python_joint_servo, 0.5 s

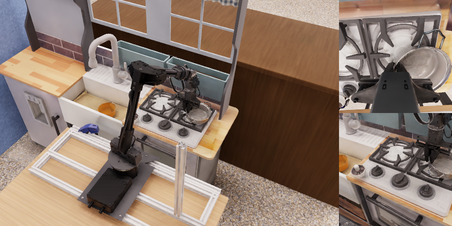R joints -10 21 13 -2 59 -7, 330 -71 47, -4 -1 -100, -8 -100 1, 8. Camera -512 -405 905, 64 31 -70, 45 -89 1
arm.servo_j([-0.181, 0.358, 0.222, -0.028, 1.023, -0.129])
arm.gripper.move(0.008)

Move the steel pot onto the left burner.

arm.servo_j([-0.171, 0.297, 0.189, -0.029, 1.071, -0.127])
arm.gripper.move(0.000)
